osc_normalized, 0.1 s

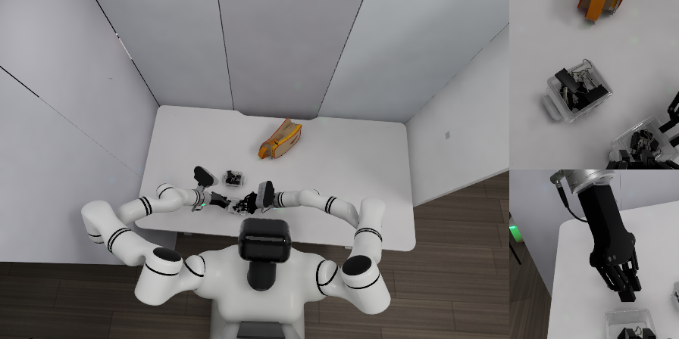R 266 79 67, 4 76 -65, 98 -15 -12, 12. L 276 146 72, 17 -47 -87, -61 -74 29, 18. Camera 15 12 1276, 32 2 -95, 4 -100 0

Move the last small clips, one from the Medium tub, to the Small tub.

[0.000, 0.002, 0.000, 0.000, 0.000, 0.000, 0.58, 0.000, 0.000, 0.000, 0.000, 0.000, 0.000, 1.00]
